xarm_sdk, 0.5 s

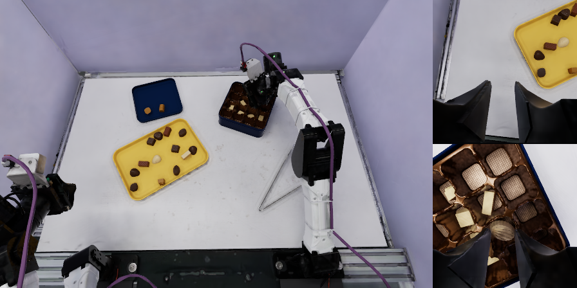R 567 -188 60, 45 34 -82, 61 -79 0, 32. L 197 358 211, 84 8 -54, 9 -100 0, 30. Camera 25 -43 803, 44 1 -90, -1 -100 -1
right.set_servo_cartesian([566.6, -188.0, 60.0, 179.7, -34.4, 37.5])
right.set_gripper_position(313)
left.set_servo_cartesian([197.4, 357.6, 210.9, -179.5, -57.5, 4.6])
left.set_gripper_position(300)

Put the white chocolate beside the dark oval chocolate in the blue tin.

right.set_servo_cartesian([567.1, -187.9, 70.4, 179.1, -35.3, 37.9])
right.set_gripper_position(258)
left.set_servo_cartesian([197.4, 357.5, 210.8, -179.6, -57.4, 4.6])
left.set_gripper_position(302)
